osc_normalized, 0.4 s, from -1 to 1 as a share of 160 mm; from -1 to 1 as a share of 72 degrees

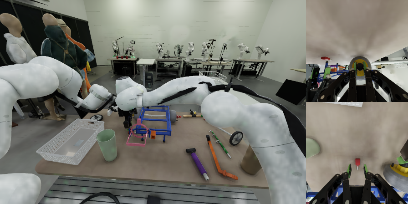R 489 162 55, 1 -1 -100, 100 3 1, 44. L 648 193 49, -1 -76 -65, 100 0 -1, 23. Camera -102 -27 571, 88 4 -47, 6 -100 1

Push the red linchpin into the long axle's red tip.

[0.002, 0.001, -0.181, 0.000, 0.000, 0.000, -0.05, 0.000, 0.000, 0.000, 0.000, 0.000, 0.000, 1.00]
